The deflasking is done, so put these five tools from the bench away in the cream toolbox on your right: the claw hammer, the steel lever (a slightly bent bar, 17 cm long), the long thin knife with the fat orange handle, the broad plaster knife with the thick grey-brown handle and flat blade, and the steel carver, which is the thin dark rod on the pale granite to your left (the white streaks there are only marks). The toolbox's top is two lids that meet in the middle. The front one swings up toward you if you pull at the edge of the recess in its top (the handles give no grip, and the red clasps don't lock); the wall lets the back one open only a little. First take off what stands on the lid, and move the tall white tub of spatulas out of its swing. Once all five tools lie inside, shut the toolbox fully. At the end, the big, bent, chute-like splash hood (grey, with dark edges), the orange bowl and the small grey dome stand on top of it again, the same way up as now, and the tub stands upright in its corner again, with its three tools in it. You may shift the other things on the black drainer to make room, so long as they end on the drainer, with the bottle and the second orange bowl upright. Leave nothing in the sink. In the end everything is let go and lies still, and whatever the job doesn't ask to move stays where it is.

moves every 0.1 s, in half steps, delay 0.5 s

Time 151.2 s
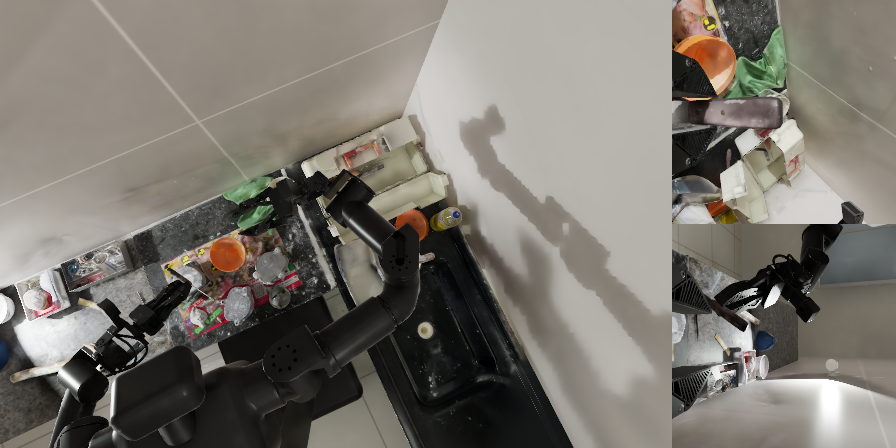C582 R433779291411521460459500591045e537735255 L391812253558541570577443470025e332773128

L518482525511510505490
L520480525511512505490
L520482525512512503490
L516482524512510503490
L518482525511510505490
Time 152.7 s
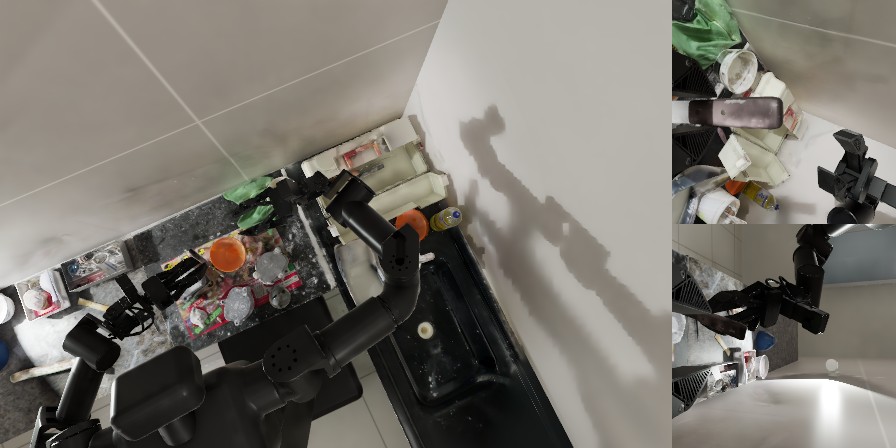C582 R433779291411521460459500591045e537735255 L405804268574532560568465435025e330781150

L520480525513510505490
L521480523512512503490
L521480523512510503490
L519482523512510503490
L514484514508506501490
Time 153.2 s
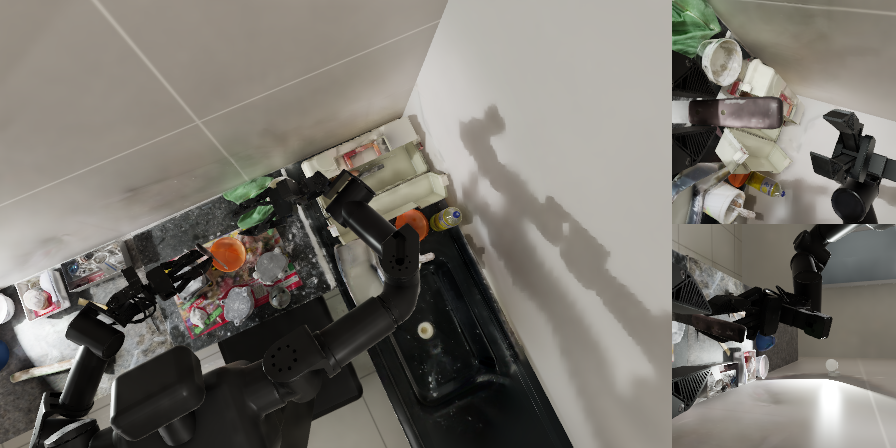C582 R433779291411521460459500591045e537735255 L410801273578529555562474426025e330782158

L509486515506504502490
L513488516507506503490
L515486517510508502490
L514486514508508501490
L512488513506506500490
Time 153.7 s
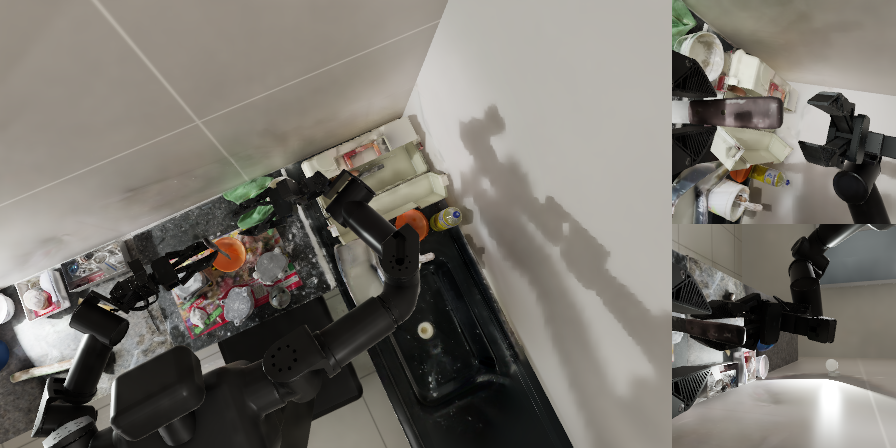C582 R433779291411521460459500591045e537735255 L414799278582527550555483418025e331783166

L512486513506506500490
L511488511506506502490
L508488512506504502490
L509488510506504500490
L508490507
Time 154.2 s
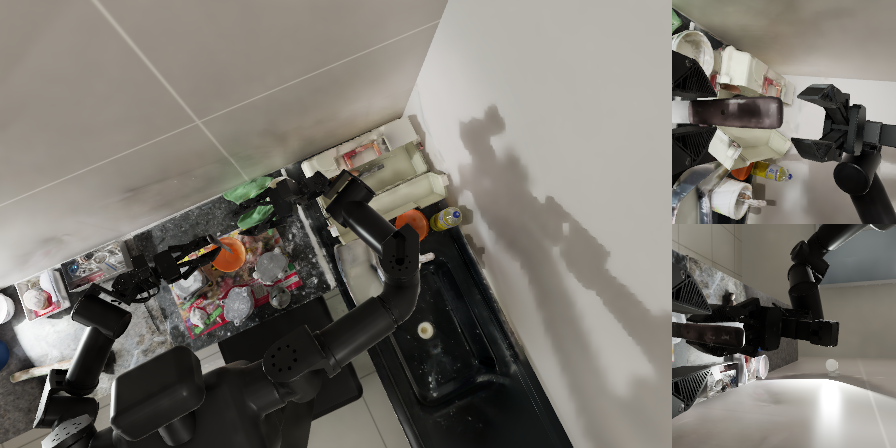C582 R433779291411521460459500591045e537735255 L417797281584527546551489414025e331783171

L506490507504502500490
L508490507504504500490
L508490507504504502490
L507490509504504502490
L508490507504504500490
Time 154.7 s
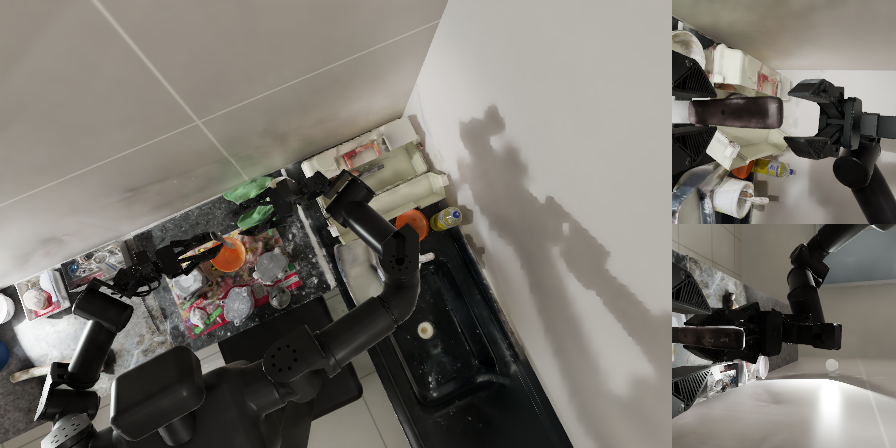C582 R433779291411521460459500591045e537735255 L419796283586527544547493412025e332783175

L508490507504502500490
L508492507504502500490
L508490507504504500490
L508490507504504502490
L508490507
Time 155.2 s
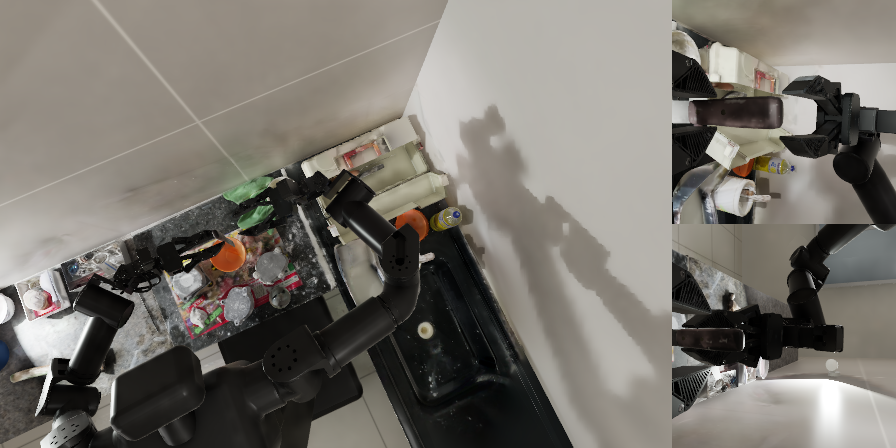C582 R433779291411521460459500591045e537735255 L420795284587527542544496410025e332783177

L505492504
L502496501
L501496503
L501496503
L502496501
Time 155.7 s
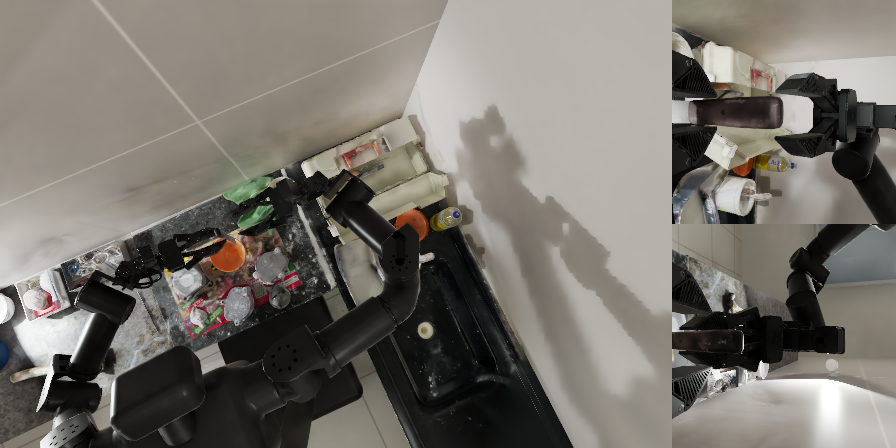C582 R433779291411521460459500591045e537735255 L422794286588527540542499409025e333783180

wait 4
R481504492
R465508486
R461508480
R477506487
R482506491
R481506492
R480506490
R484506491
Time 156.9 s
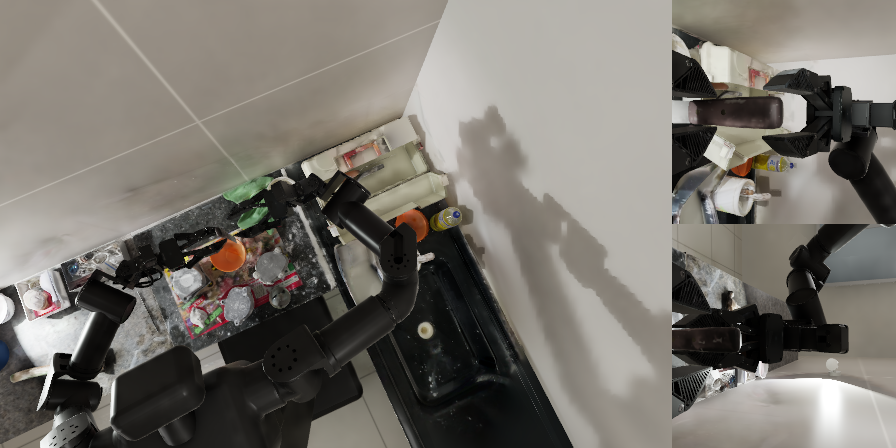C582 R428780289411521460459500591045e536735256 L422794286588526540542499409025e333782180

R486504492
R486504492
R486504492
R488504493
R493504495500498500460
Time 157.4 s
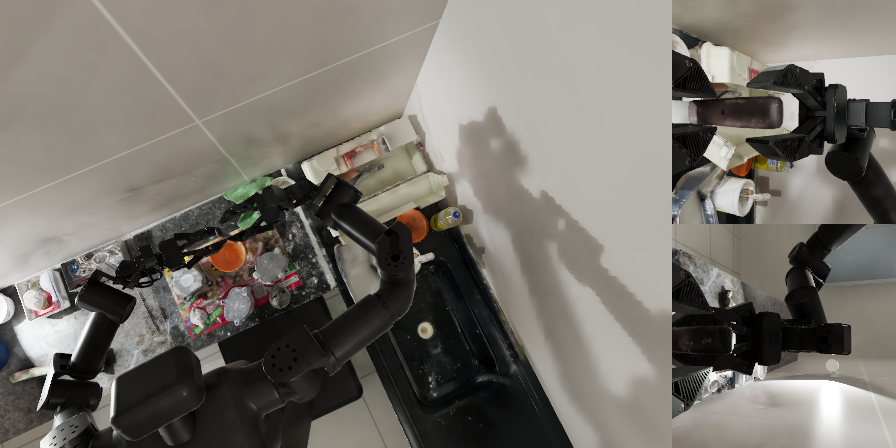C582 R424781287411521460459500591045e535736257 L422793286588526540542499409025e333782180

R497502497500498500460
R500502500498500499464
R501502498498500499476
R501502498500500500476
R501502498500500500476
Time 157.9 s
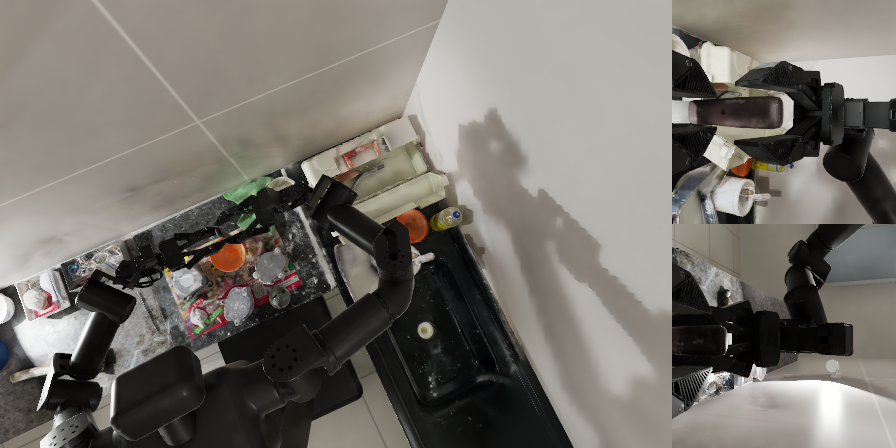C582 R420782286411521460459500591040e534737258 L422793286588526540542499409025e333782180

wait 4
L499500502502500501516
L499500502502500501516
L499500502500500500514
R499496502 L498502499500500500506
R499496502
R498496504
R498498504
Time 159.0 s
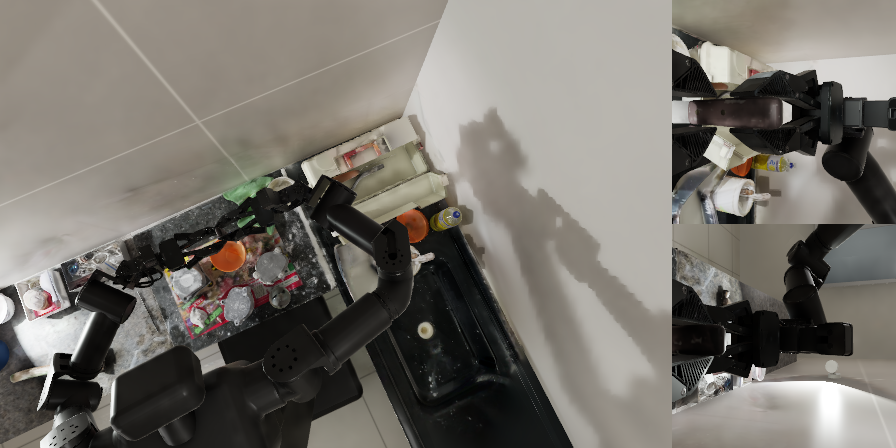C582 R420782285411521460459500591025e534737258 L422793286588526540542500409030e333783180

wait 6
R525498512
R551500523
R567510531504500491490
R568518530507500483490
R550510525507502488490
R550514527512502481490
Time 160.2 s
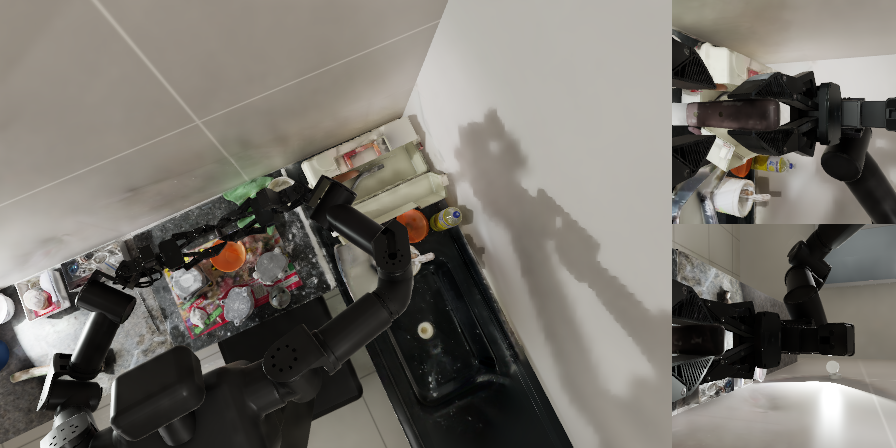C582 R421782286411520460459500591025e534737258 L422793286588526541542500409039e333783180

R559524526516500472490
R539510522510502480490
R539510520510502480490
R551522523515500474490
R539512520512500481490
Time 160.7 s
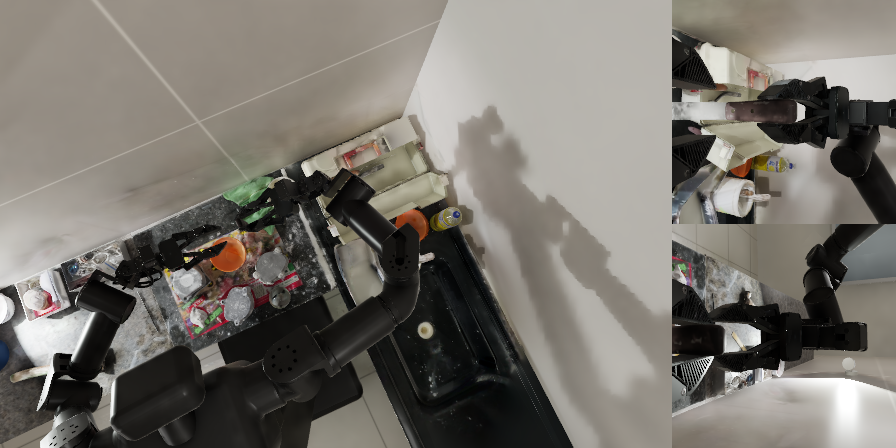C582 R435785292413530461460500591025e537734255 L422793286588526540542500409039e333783180

R538512518510500480490
R554522522514500471490
R540510518512502481490
R537510519512502481490
R552524525514502471490
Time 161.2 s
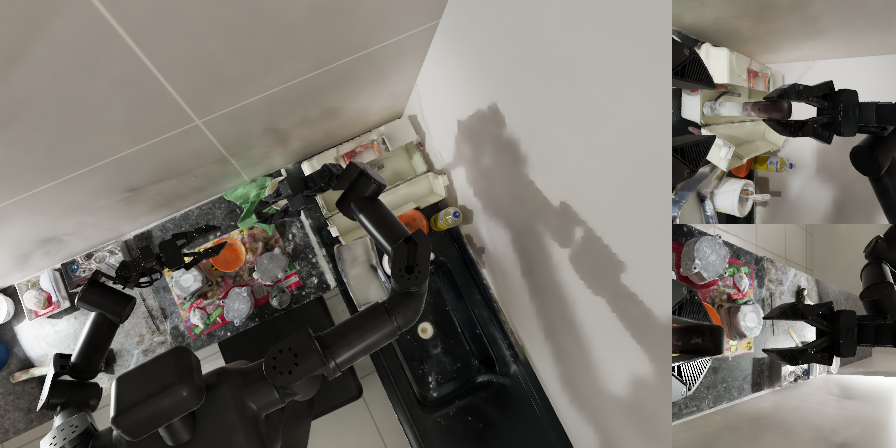C582 R447790299421552468461497592025e540729252 L422793286588526540542500409039e333783180

R537510519510500480490
R538510518509500482490
R553522524515500474490
R538514518510500480490
R536510517510500480490
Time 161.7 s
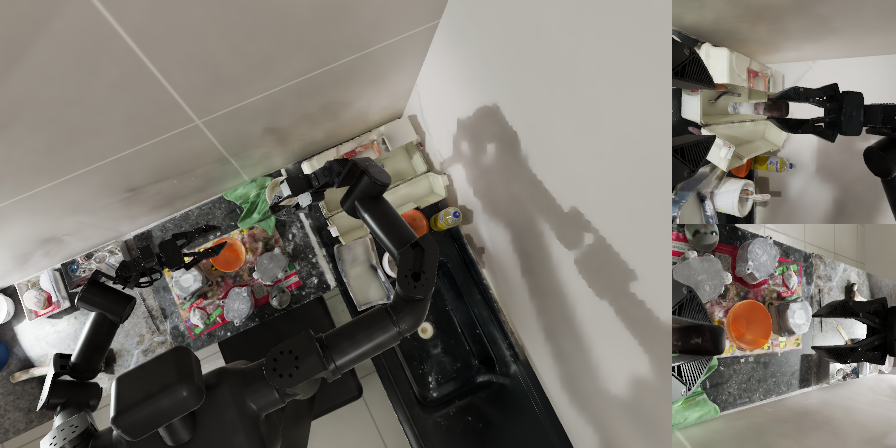C582 R458795305433570476462495592025e542727250 L422793286588526540542500409039e333783180

R555522524514502471490
R539512516510502480490
R537512515510500480490
R555520524514500471490
R539514516510502480490
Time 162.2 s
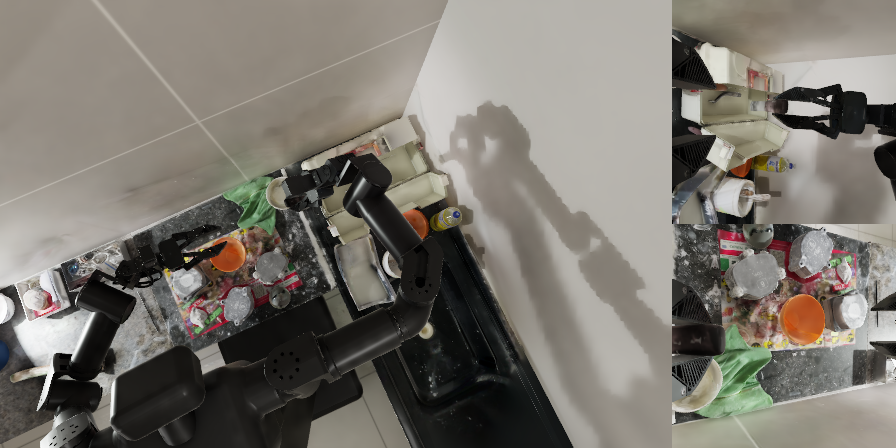C582 R469799311447584485462493592025e543725248 L422793286588526540542500409039e333783180

R535514514509502482490
R552524525514502476490
R543520522510500480490
R543526515508500481490
R555536520509502478490
